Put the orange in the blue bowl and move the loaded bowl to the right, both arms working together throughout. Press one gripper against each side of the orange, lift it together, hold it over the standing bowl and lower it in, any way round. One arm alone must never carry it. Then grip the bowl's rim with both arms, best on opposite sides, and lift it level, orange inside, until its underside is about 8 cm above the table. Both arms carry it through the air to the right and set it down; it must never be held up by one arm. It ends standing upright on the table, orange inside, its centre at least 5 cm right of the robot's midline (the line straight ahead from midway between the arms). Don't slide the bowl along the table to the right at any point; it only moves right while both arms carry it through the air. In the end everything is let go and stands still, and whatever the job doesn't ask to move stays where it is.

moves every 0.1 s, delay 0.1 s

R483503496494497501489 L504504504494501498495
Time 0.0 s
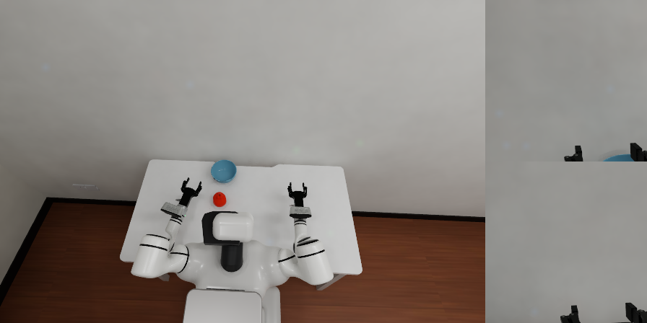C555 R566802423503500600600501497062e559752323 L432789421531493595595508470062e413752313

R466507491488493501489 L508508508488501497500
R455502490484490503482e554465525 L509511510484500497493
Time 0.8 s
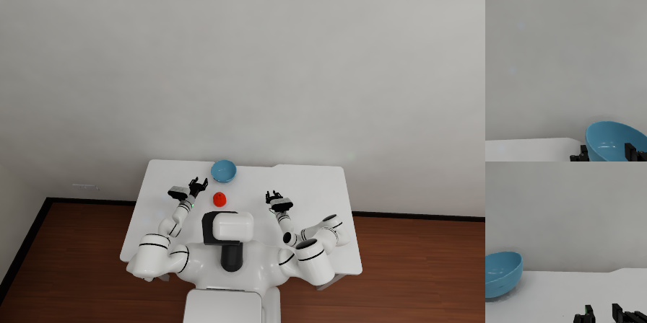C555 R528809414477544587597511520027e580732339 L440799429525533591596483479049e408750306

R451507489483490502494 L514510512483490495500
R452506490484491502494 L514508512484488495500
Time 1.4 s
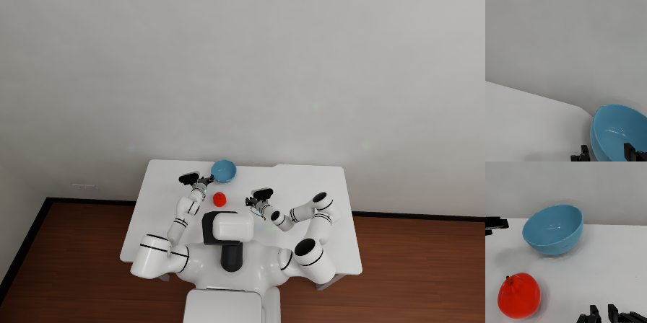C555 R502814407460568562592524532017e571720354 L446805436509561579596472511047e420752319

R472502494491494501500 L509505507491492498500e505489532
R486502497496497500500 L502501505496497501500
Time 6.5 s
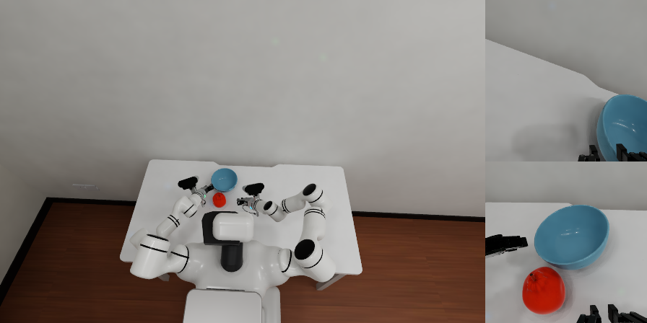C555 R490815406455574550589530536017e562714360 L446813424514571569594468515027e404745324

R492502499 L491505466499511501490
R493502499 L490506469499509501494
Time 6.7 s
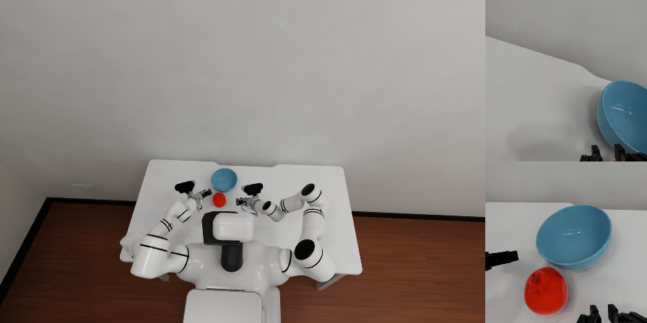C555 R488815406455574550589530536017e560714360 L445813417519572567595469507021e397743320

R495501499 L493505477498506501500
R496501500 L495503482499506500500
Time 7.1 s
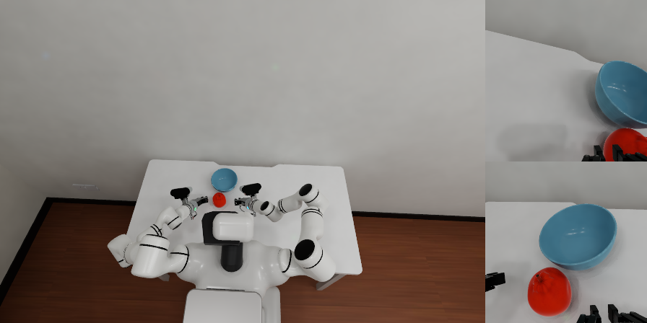C555 R486816406455574550589530536017e559715360 L442815408525573564595469498018e389738315

R497501499 L497503488499504500500
R498500500 L498502490499503500500
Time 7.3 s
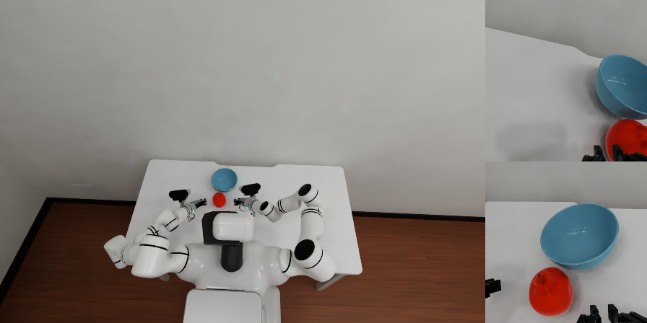C555 R486816406455574550589530536017e558715360 L441815406526573563595470496018e387737314

R498500500 L497502491499502501500
R498501500 L499502491500502500500
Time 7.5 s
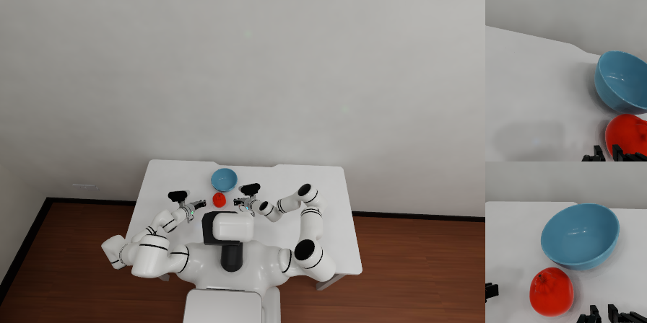C555 R486816406455574550589530536017e558715360 L441816404527574562595470494018e386735313

R498501499 L498502492500503500500
R498501499 L497502492
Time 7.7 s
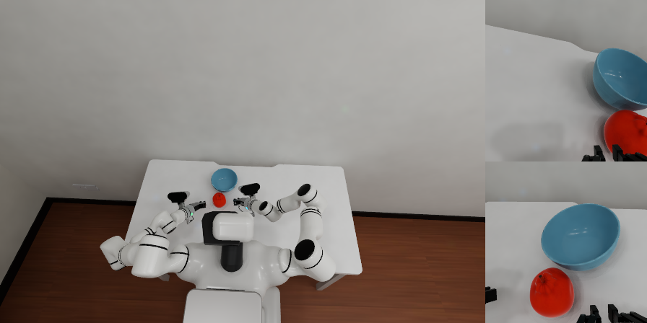C555 R485816406455574550589530536017e557715360 L441816402529574561595470492018e385735312

R498500499 L498501494
L500501496
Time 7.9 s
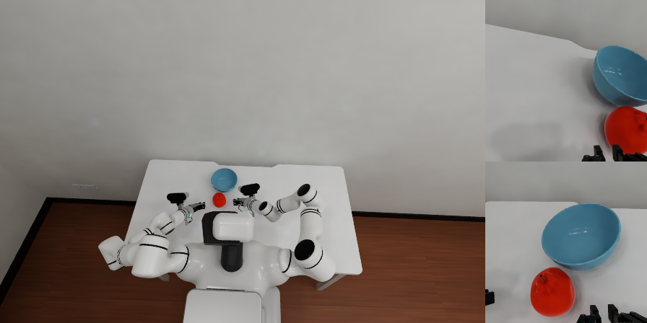C555 R485816406455574550589530536017e557715360 L440816401529574561595470491018e384734312

hold
hold
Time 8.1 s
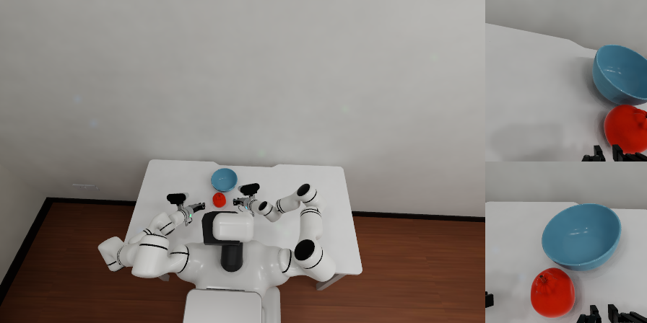C555 R485816406455574550589530536017e557715360 L440816400529574561595470491018e384734311

hold
R492512506 L504512508
R485523512 L508523517
R482524510 L510523519
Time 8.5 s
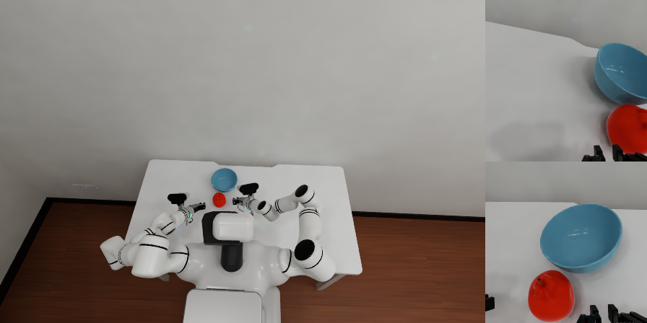C555 R483819409456574551589529536017e554717360 L441820402529574561595470491018e386735313

R481524507 L512521518
R483522509 L511521517
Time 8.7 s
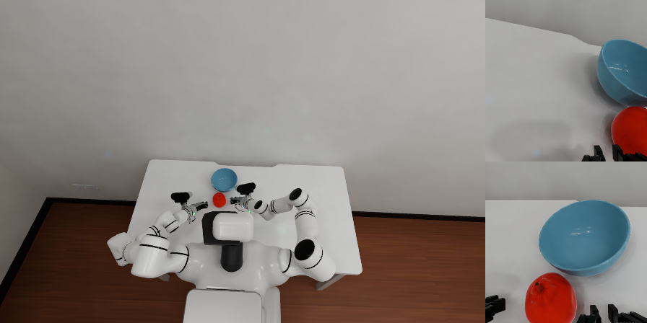C555 R480824412456574551589529536017e549722358 L443824406529574561595470491018e390738317

R485520506 L510518515
R489513502 L507511510
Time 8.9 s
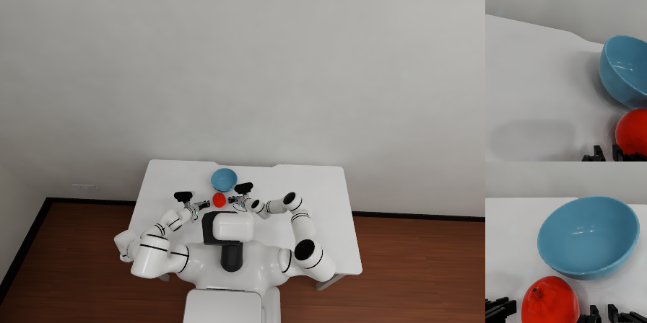C555 R477828415456574551589529536017e544725356 L445829409529574561595470491018e393740320

R488506497 L510504505
R488501496 L513500502
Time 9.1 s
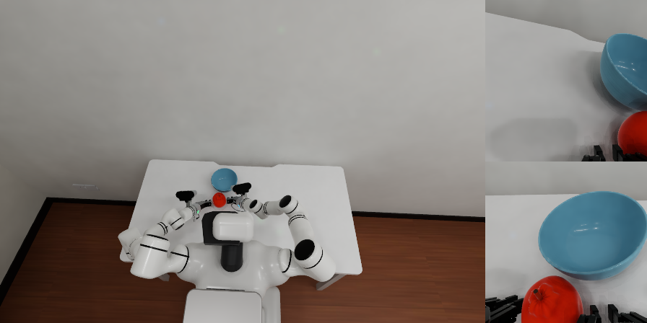C555 R476830415455574551589529536017e542727355 L446830411529574561595470491018e395741322

R489499496 L511498502
R491498497 L509497501
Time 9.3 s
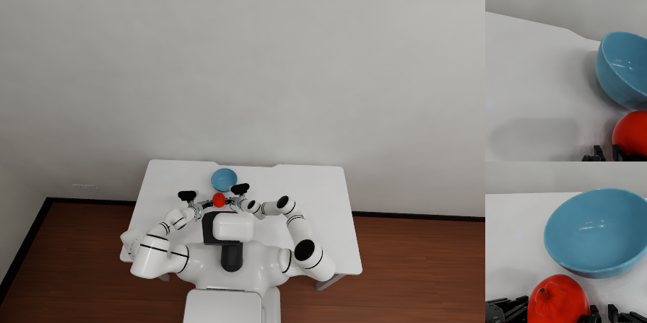C555 R473830414455574550589529536017e539727355 L448831411529574561595471491018e397742323

R492498497 L510497501
R490497496 L512496501
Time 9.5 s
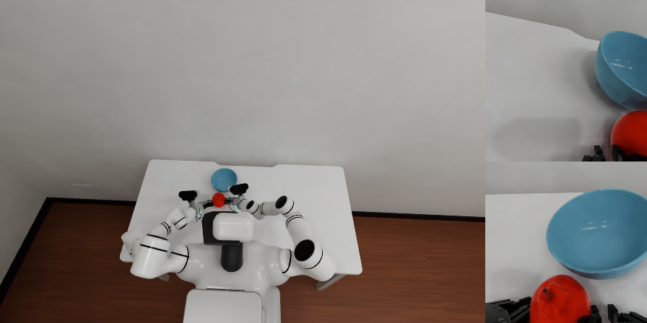C555 R472830415456574551589529535016e538727355 L448831411528575561596472492017e398742322

R489498494 L515495500
R487498493 L517494500
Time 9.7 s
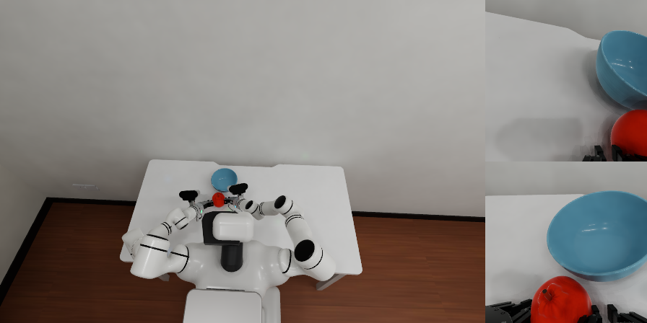C555 R472830415456574551589528535015e537727355 L448831411527575561596472492016e398743322

R486498491 L519493501501502497500
R487498491 L519493501501502497500
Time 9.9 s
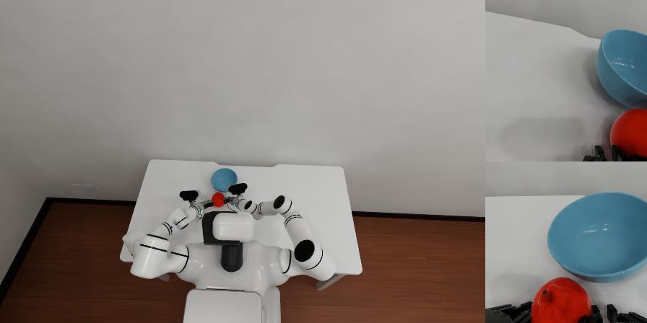C555 R471829415457574552590528534014e536726355 L448831411525575561596473493015e399743322

R488499490498498502500 L519493501501502497500
R488500489498498502500 L518493501501502496500
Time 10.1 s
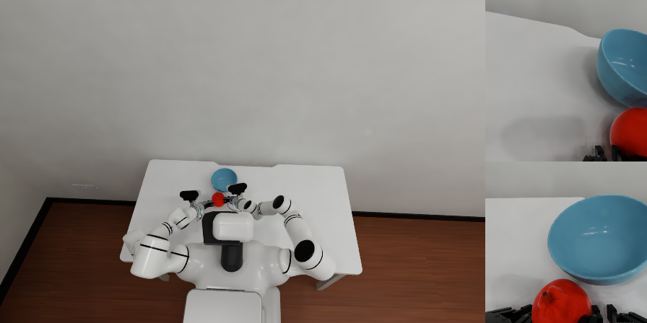C555 R471829416458574553590527534014e536726355 L448831411525576560596474493015e399743322

R488500489498498502500 L518492502502502496500
R488500489498498502500 L518492502502502496500
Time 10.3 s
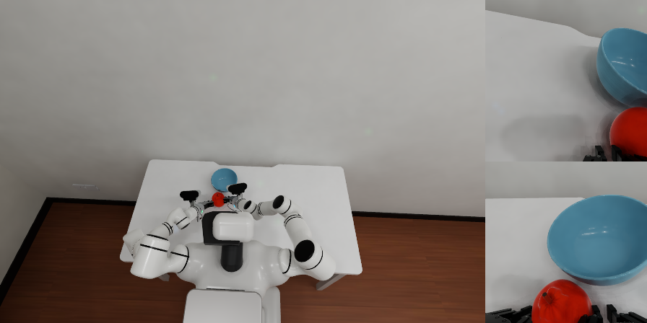C555 R471829416458574553590527534014e536726355 L449831410525576560596474493015e399743322

R488500489498497502500 L518493502502502496500
R488500489498497502500 L518493502501502496500
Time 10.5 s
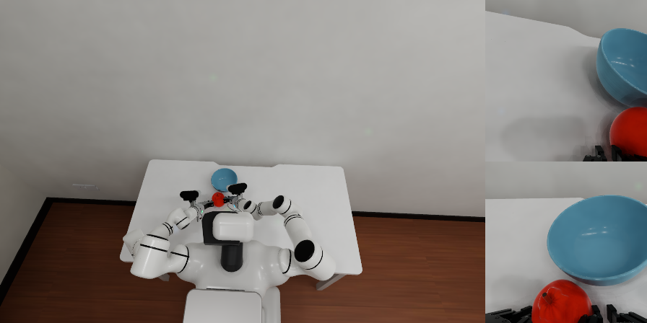C555 R471829416458574553590527533014e536726355 L449831410525576560596474493015e399743322

R488500489498497502500 L518492502501502496500
R488500489498498502500 L517492502502502496500
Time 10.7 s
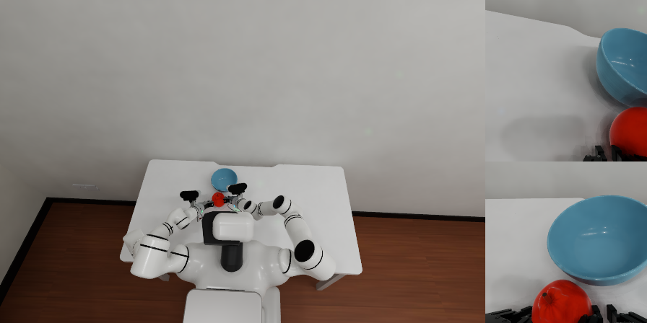C555 R472829416458573553590527534014e536726355 L449831410525576560596474493015e399743322

R488490486497498502500 L516482500502503497500
R488479484497499502500 L515471497502504497500
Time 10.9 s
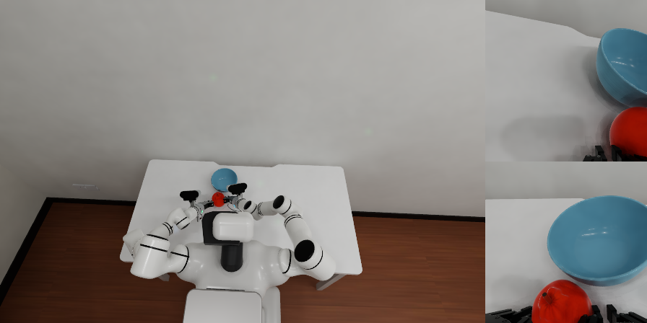C555 R472828416458574553590527533014e536725355 L449830410525576560596474493015e398743322

R489463484498499501510 L513455496502504496509
R491453482499500501510 L512445495502505496509
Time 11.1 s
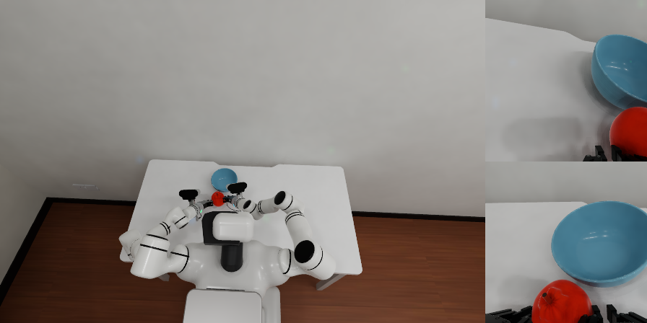C555 R471823414459574553591528532014e537720358 L448825409526576560596474492015e395740321

R495455496500501502518 L512448509502507496518
R498462509499503502515 L514455522502508496515
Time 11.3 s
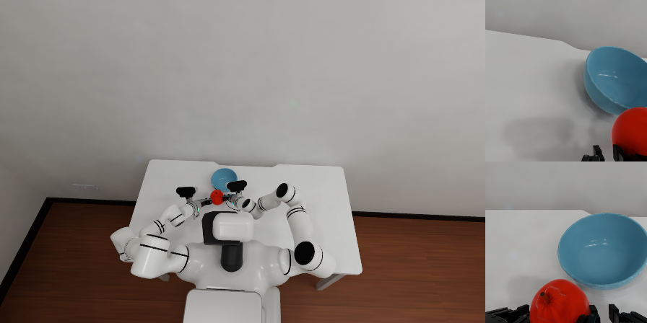C555 R472814413460574554592527530021e538711362 L447816408527576559596474489022e389735323

R501477522499504502520 L517470536503509497520
R502490529499504502515 L520483543502510496514
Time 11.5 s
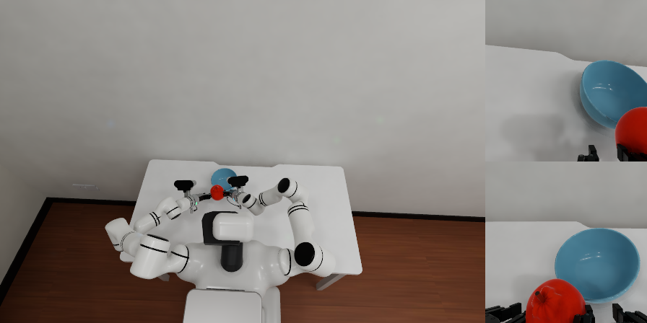C555 R475808417463574556593527525031e539706363 L447810414530576558595474485032e386729330

R503497532499505502520 L521490546501510496520
R501498533499505503515 L520489551502509496515
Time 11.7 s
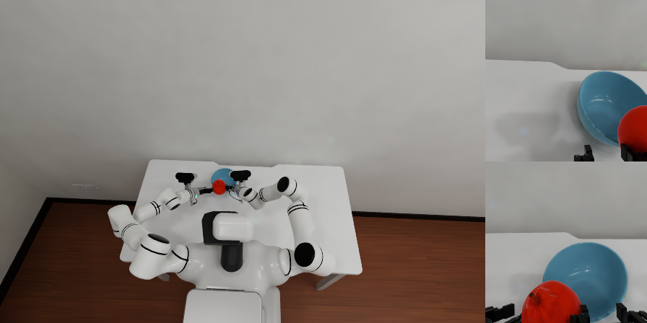C555 R479807425466574558594527520042e538704363 L448810422534576555594473479042e388721340

R498501526499503503517 L518489547503507496517
R497502519498502502511 L515485551504505496511
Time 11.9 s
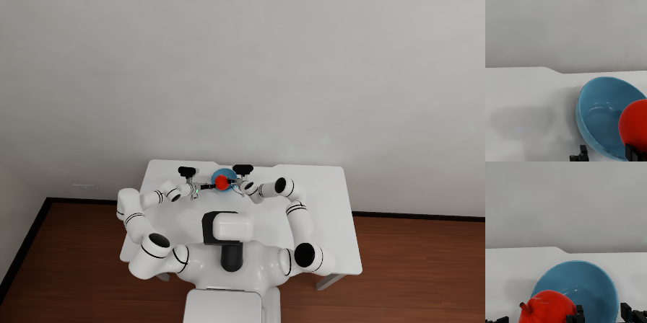C555 R481806432468573560595527517050e536704363 L450811426537577552593473475050e392714349

R492503504498500502507 L514484535503503495507e511539489
R484502491498498503500 L515495509497501491500e504534485
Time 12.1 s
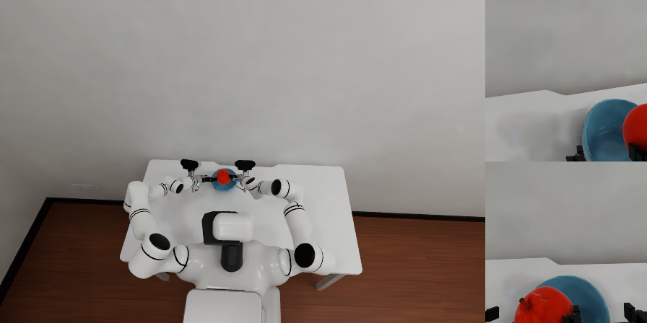C555 R485806439471573562596526513058e533705363 L450808437535575556593479469059e399711355

R484504487497496503500 L514500498496499491500e503516493
R485504488497497502500 L515497498499500495500
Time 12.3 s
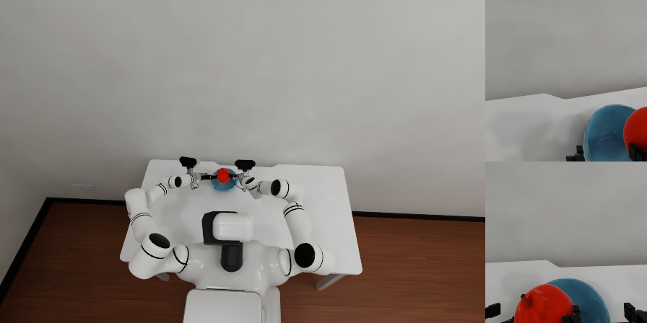C555 R485806440472573563596527512058e533705362 L450808439539575554592474469059e399719351

R484503489497497502500 L514495499500500497500
R484502489498496502500 L514495499
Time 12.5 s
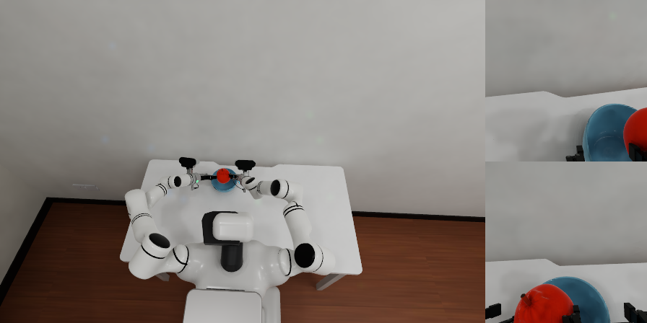C555 R485806439472573562596527512058e533705362 L450808439539575553592473471059e399720351

R485501490498496503500 L515494500501502497500
R485501490498497503500 L516494500500502497500
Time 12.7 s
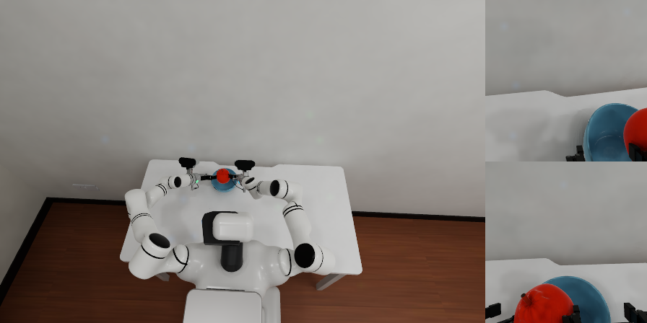C555 R484806439472573562596527512058e532705362 L450808439539575554592473471059e399719351

R485502490498497503500 L515496499499501497500
R485502489498497502500 L515496499500501497500
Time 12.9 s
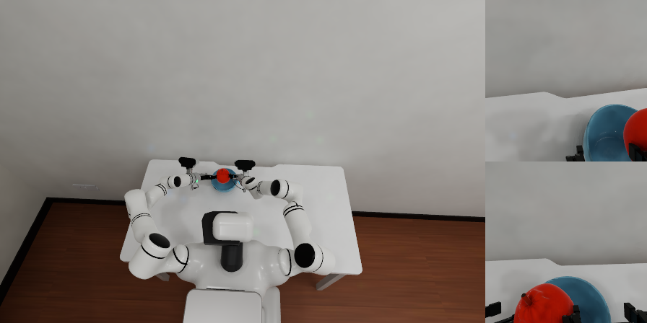C555 R484806439471573562595527513058e533705362 L450808439539575554592473470059e399720351

R486502489498497502500 L516496499500501497500
R485502490498497502500 L516496498500501497500
